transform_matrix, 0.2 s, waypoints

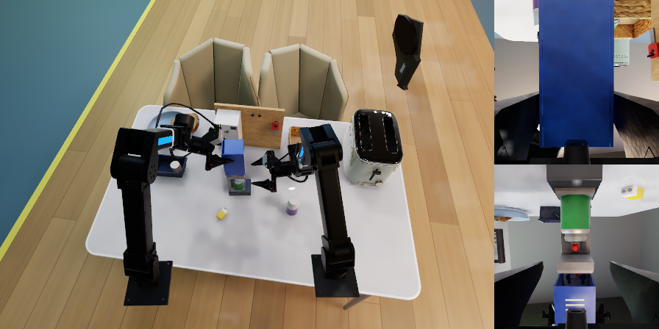R 381 -56 129, 5 96 -26, -100 5 0, 83. L 387 25 269, -4 -91 -41, 100 -5 1, 62. Camera -191 -28 1101, 54 0 -84, -4 -100 -3
right matrix: -0.016 -0.999 0.047 0.381 -0.263 0.050 0.963 -0.056 -0.965 0.003 -0.264 0.129; gripper: 0.083
left matrix: 0.032 0.999 -0.039 0.387 0.404 -0.048 -0.913 0.025 -0.914 0.013 -0.406 0.269; gripper: 0.062

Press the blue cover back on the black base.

right matrix: -0.015 -0.999 0.046 0.381 -0.264 0.049 0.963 -0.056 -0.964 0.002 -0.265 0.129; gripper: 0.084
left matrix: 0.022 0.999 -0.041 0.386 0.414 -0.047 -0.909 0.025 -0.910 0.003 -0.415 0.256; gripper: 0.022
